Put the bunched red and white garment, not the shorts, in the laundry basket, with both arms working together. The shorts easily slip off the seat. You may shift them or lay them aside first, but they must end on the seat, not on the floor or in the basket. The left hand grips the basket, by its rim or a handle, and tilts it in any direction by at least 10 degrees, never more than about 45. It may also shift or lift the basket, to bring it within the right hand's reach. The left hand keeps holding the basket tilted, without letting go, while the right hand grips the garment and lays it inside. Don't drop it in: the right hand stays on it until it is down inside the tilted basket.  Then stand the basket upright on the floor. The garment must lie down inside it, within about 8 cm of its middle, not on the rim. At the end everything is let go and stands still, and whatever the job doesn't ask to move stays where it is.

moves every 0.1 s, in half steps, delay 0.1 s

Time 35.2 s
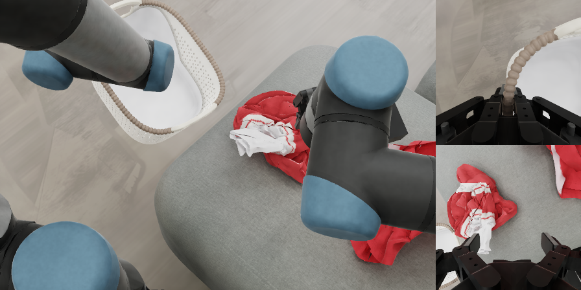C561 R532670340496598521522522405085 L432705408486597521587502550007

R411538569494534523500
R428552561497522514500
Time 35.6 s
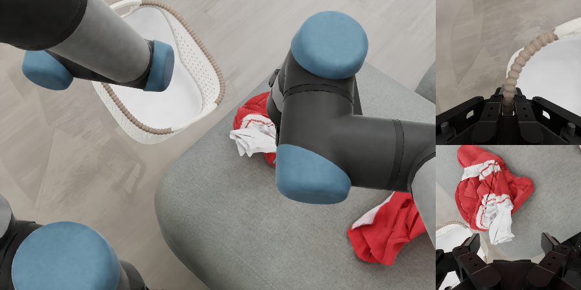C561 R521675349491597520507521402085 L432705408486597521587502550007

R477542522
R487530512
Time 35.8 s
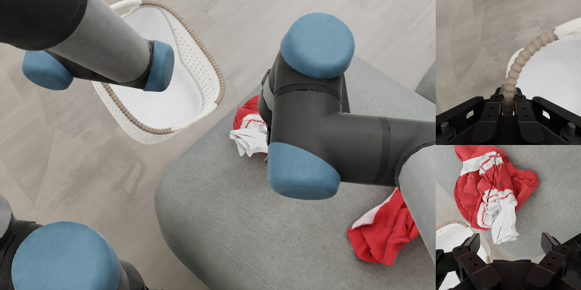C561 R520678350490598520506521402085 L432705408486597521587502550007

R491518508
R496510504
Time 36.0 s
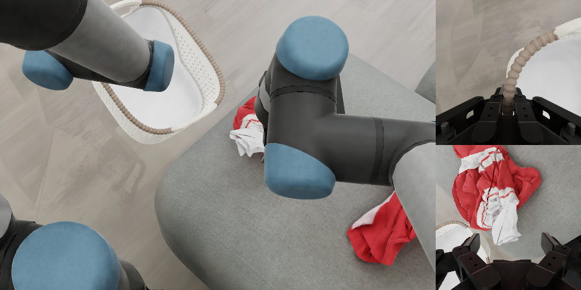C561 R519679350490598520506521402085 L432705408486597521587502550007

R496506504
R497504503
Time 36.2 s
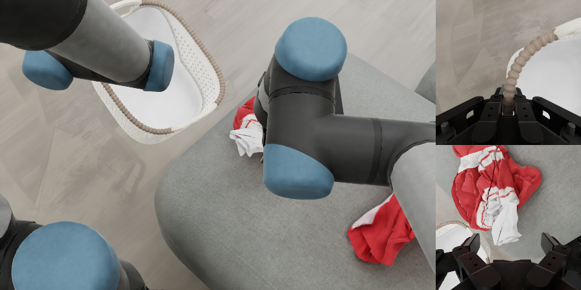C561 R519679351490598520506520402085 L432705408486597521587502550007

R497504503
hold
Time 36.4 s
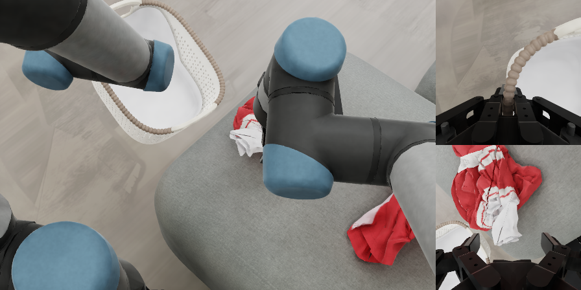C561 R519680351490598520506520402085 L432705408486597521587502550007

hold
hold
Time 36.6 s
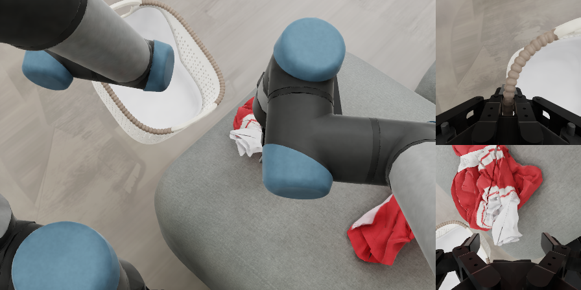C561 R519680351490597520506521402085 L432705408486597521587502550007

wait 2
R500516506
R500536514
R497558520500502500495
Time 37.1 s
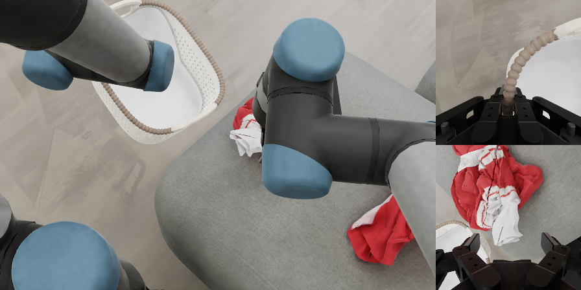C561 R519681351490597520506521402085 L432705408486597521587502550007

R494576525500504500495
R492580524500502500495
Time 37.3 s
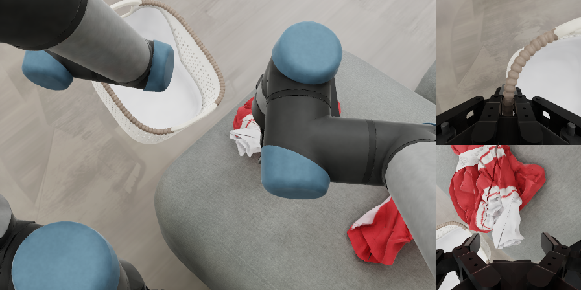C561 R518685353490597520506521402085 L432705408486597521587502550007

R493578521
R494568517
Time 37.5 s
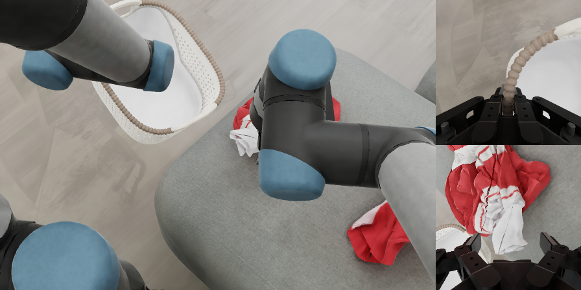C561 R518691355490597520505521402080 L432705408486597521587502550007

R496558513
R497542508501500499460
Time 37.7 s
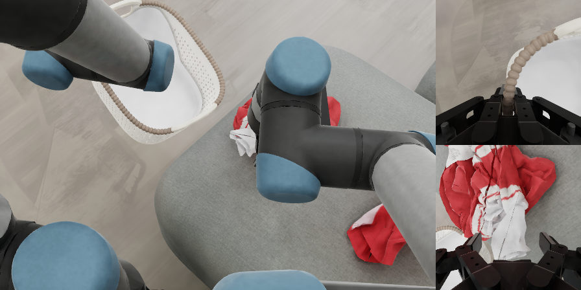C561 R517694355490597520505521402080 L432705408486597521587502550007

R500526506501500499460
R501516501500500500460
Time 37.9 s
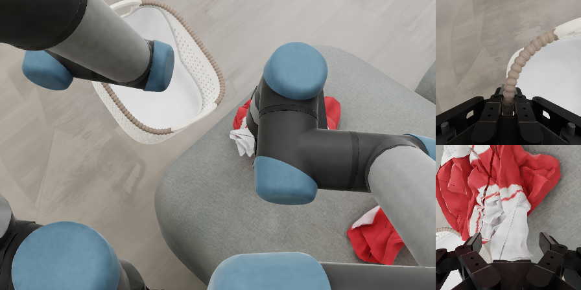C561 R517696356490597520505521402080 L432705408486597521587502550007

R501508499
R501506496499502499460
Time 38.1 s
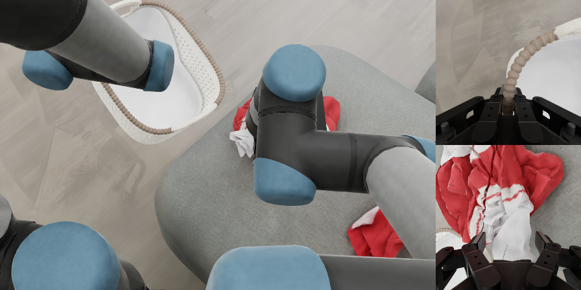C561 R517696356490597521505521402054 L432705408486597521587502550007

R501504496499502499460
R501504496499502499460
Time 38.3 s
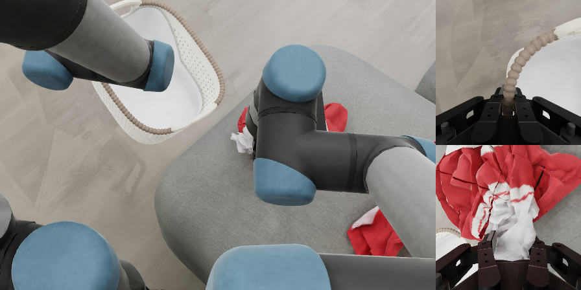C561 R517696356490597521505521402040 L432705408486597521587502550007

R501504496499500499460
R501504496499500499467
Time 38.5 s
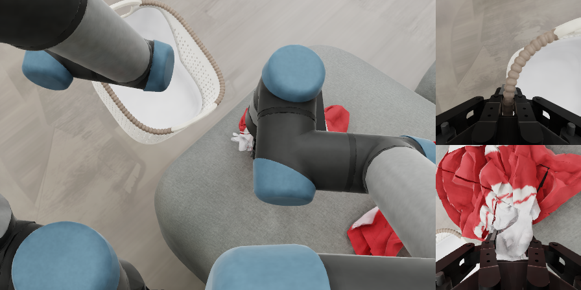C561 R517696356491597521504521402025 L432705408486597521587502550007

R501504496497500500474
R501504496499500501475
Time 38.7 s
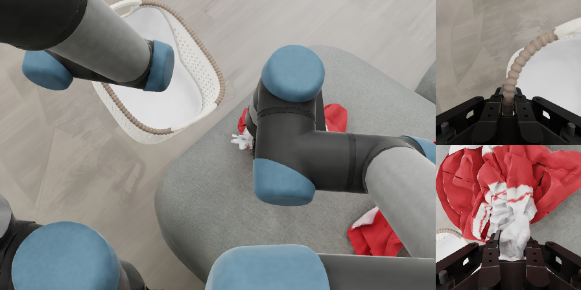C561 R517697356491597521504521402024 L432705408486597521587502550007

R500504497499500501476
R500502497500500500476
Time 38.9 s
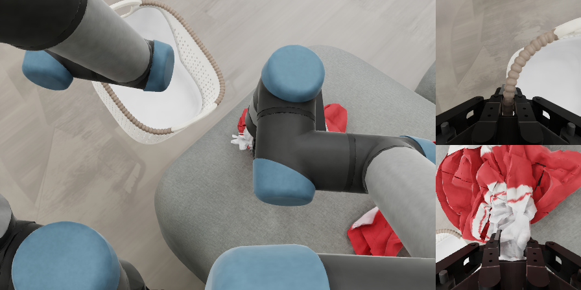C561 R517697356491597521504521402024 L432705408486597521587502550007

hold
hold
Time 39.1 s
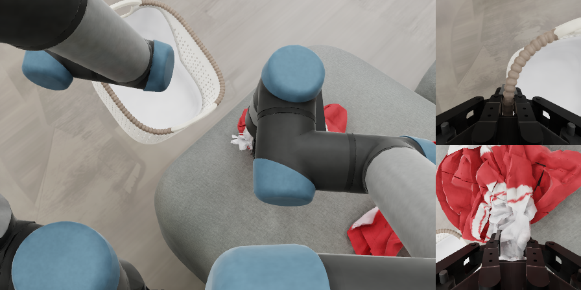C561 R517697356491597521504521402024 L432705408486597521587502550007

hold
hold
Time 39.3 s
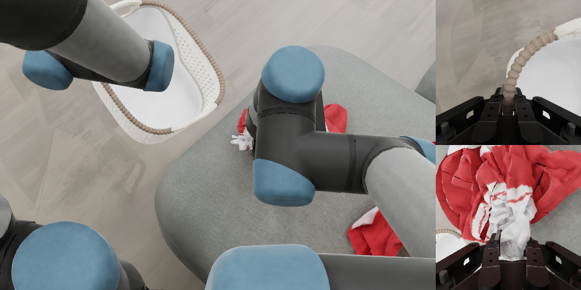C561 R517697356491597521504521402023 L432705408486597521587502550007

R501486499
R501470499
R500438500
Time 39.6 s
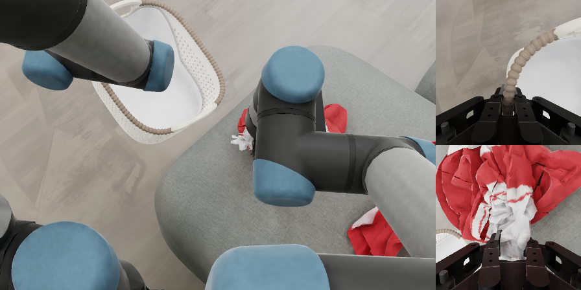C561 R517696356491597520504521402023 L432705408486597521587502550007

R500406503
R493380510
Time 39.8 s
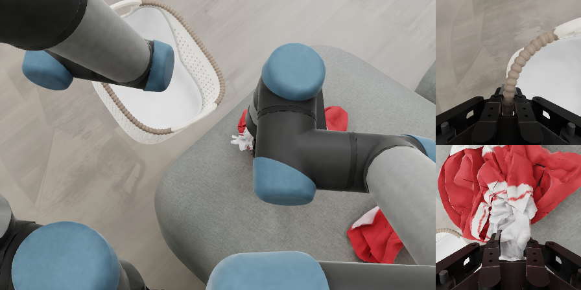C561 R517693355491598520504520402023 L432705408486597521587502550007

R487364518
R478370524
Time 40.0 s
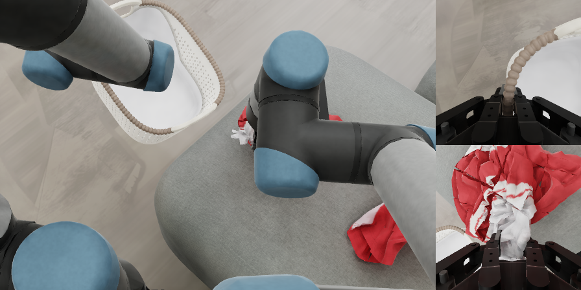C561 R517687356491598519504520402023 L432705408486597521587502550007

R474380528
R474404528
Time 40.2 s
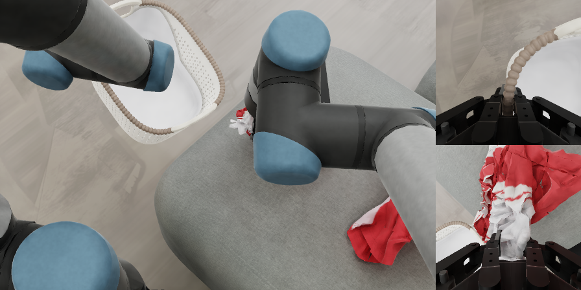C561 R515678357491598519504520402023 L432705408486597521587502550007

R477424525
R483446519
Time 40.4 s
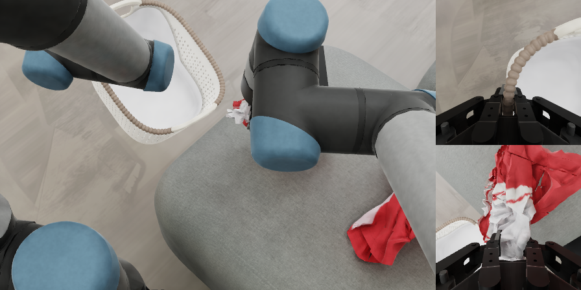C561 R514675358491598519504520402023 L432705408486597521587502550007

R488462514
R494472511
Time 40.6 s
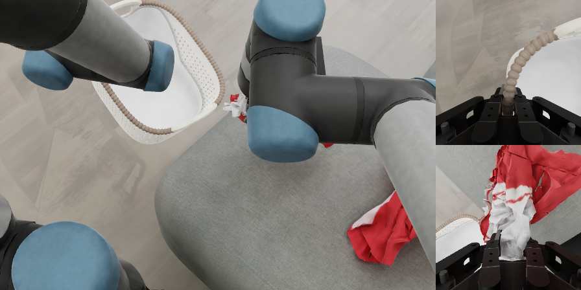C561 R513672359491598519504520402023 L432705408486597521587502550007

R497478508
R498484507
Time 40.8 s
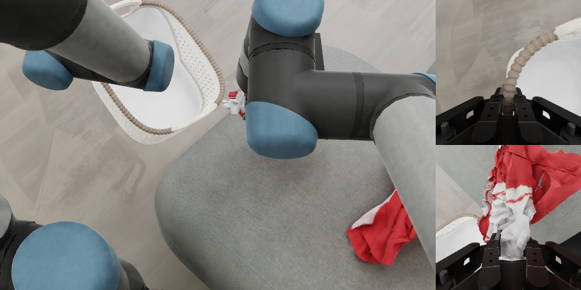C561 R513671360491598520504520402023 L432705408486597521587502550007

R499488504
R500494503
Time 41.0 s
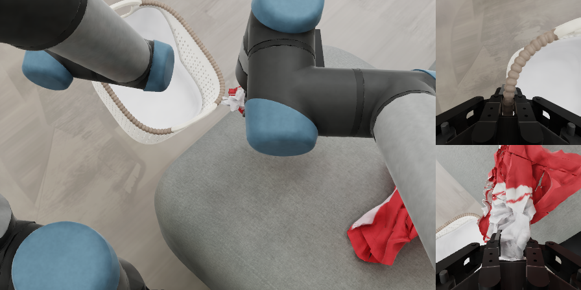C561 R513670360491597520504521402023 L432705408486597521587502550007

R500500500
hold
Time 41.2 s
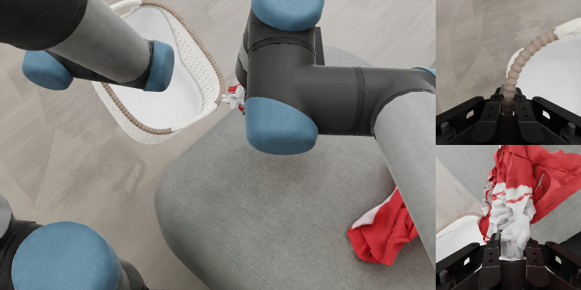C561 R513669360491597521504521402023 L432705408486597521587502550007

R500504497
R500504497
R500504497
R500504497
R501504499
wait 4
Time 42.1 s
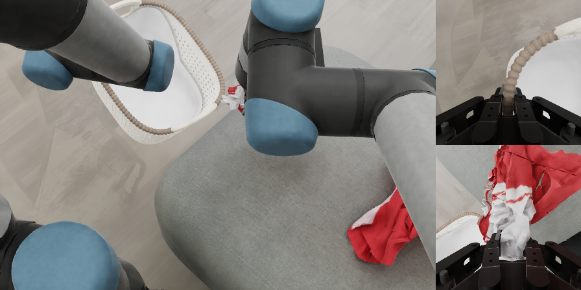C561 R513670360491597521505521402023 L432705408486597521587502550007

R497502506501492501490
R493502510503486500490
R485500520507470502490
R480500531510456502490
